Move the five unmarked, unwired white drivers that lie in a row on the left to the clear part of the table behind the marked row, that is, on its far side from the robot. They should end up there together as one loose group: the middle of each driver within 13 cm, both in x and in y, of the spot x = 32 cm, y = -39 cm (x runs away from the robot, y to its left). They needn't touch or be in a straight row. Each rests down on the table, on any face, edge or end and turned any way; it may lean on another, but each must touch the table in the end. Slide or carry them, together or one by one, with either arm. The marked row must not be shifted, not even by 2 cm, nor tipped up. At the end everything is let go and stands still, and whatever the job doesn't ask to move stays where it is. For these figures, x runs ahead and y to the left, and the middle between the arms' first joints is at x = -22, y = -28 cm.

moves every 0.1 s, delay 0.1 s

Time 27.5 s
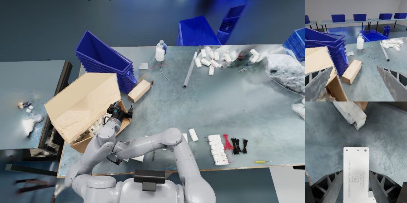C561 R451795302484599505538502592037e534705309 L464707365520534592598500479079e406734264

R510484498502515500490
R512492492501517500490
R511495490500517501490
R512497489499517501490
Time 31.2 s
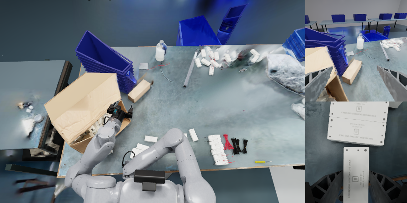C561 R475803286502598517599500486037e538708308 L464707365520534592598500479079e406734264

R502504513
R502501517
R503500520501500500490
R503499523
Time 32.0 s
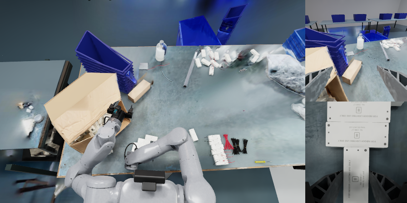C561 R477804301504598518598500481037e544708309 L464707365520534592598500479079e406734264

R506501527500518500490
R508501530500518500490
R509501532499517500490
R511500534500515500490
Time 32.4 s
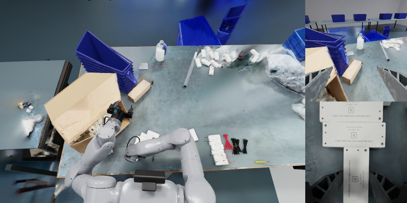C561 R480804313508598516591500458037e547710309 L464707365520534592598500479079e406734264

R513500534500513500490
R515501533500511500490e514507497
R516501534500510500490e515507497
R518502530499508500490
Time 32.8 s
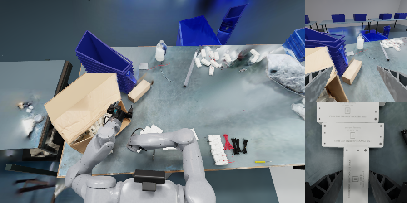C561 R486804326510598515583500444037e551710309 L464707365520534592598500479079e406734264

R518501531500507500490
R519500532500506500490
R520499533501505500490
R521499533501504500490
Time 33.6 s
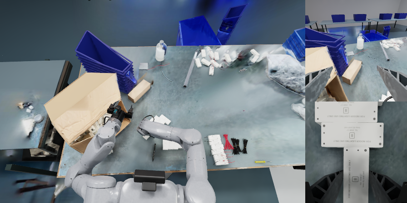C561 R501804350511598514578500437037e559711308 L464707365520534592598500479079e406734264

R524501527
R522500525501502500490
R521500523
R517500518
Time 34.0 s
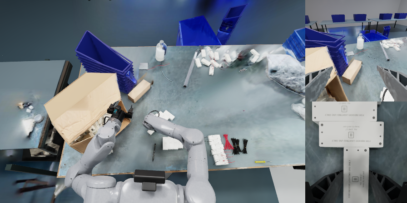C561 R510805359511598514577500436037e561710308 L464707365520534592598500479079e406734264

R515500516e503505497
R508500509500501500520e502506497
R504502501499502500520
R501502498499500500517
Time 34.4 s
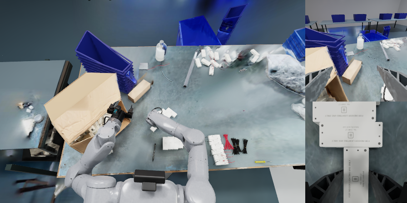C561 R514805364512598514576500435053e561711307 L464707365520534592598500479079e406734264

R500501498
R500501498
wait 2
R500490499
R499479498
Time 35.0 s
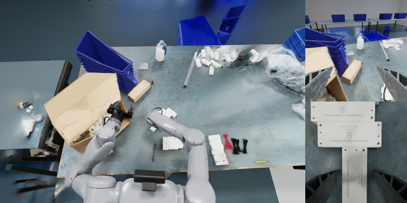C561 R513804363512598513576499435056e562710308 L464707365520534592598500479079e406734264

R497463499504501498523
R496453497507500495523
R492451495508499494513
R492455494508499494500
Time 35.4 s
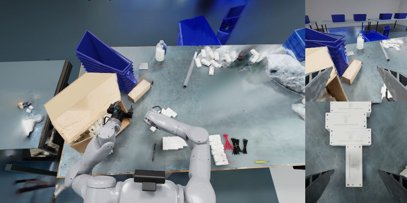C561 R512787361518596519575499434077e565704309 L464707365520534592598500479079e406734264

R495474497505499497500
R498491500e500488503
Re500492502
R501498502
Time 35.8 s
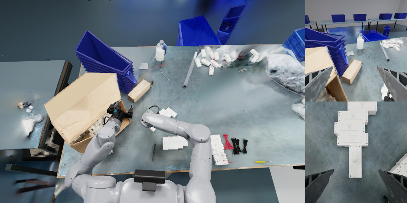C561 R511781360520595523576500435078e565699311 L464707365520534592598500479079e406734264

R500498502
R499499501
hold
hold
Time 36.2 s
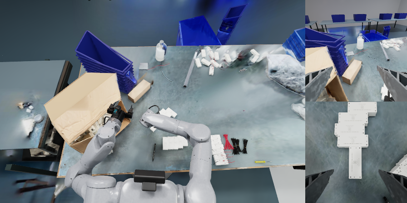C561 R511781360520595523576500435078e565698311 L464707365520534592598500479079e406734264

hold
hold
hold
hold
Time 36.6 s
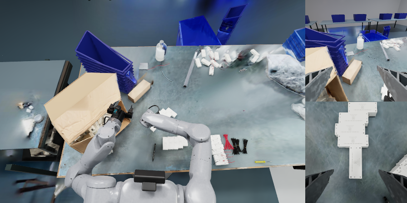C561 R511781360520595524576500435078e565698311 L464707365520534592598500479079e406734264

hold
hold
hold
hold
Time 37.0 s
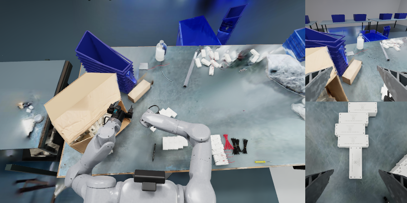C561 R511781360520595524576500435078e565698311 L464707365520534592598500479079e406734264

done
